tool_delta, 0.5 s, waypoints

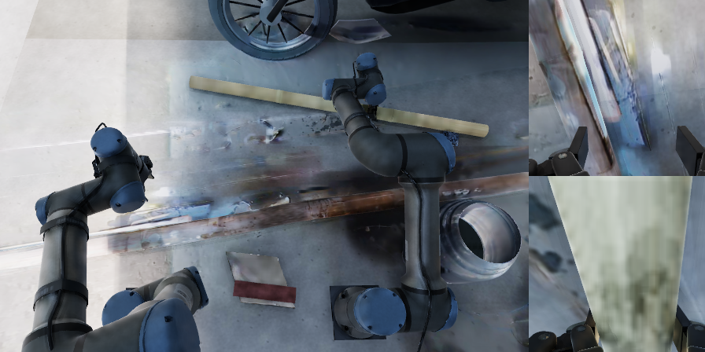R 524 1227 818, 39 91 -13, 29 1 96, 53. L -338 995 369, 0 100 0, 11 0 99, 71. Camera 1254, 3 92 39, 100 -3 0

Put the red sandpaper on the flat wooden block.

R499464499500500501461 L500500500500500500501
